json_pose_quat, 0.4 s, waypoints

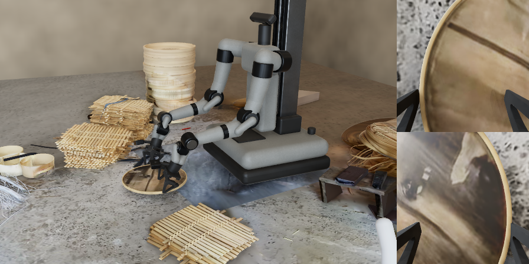R 577 -119 58, 43 35 -84, 10 -94 -34, 90. L 583 107 59, 46 -25 -85, -7 -97 25, 90. Base. Camera 1054 1685 908, -36 -87 -34, -93 38 0
{"right": {"position": [0.577, -0.119, 0.058], "rotation": [0.179, -0.958, -0.011, -0.225], "gripper": 0.090}, "left": {"position": [0.583, 0.107, 0.059], "rotation": [0.128, 0.963, -0.004, 0.239], "gripper": 0.090}, "base": [0.000, 0.000, 0.000]}

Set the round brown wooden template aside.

{"right": {"position": [0.566, -0.105, 0.062], "rotation": [0.176, -0.957, -0.020, -0.230], "gripper": 0.089}, "left": {"position": [0.568, 0.119, 0.064], "rotation": [0.128, 0.961, 0.002, 0.246], "gripper": 0.089}}
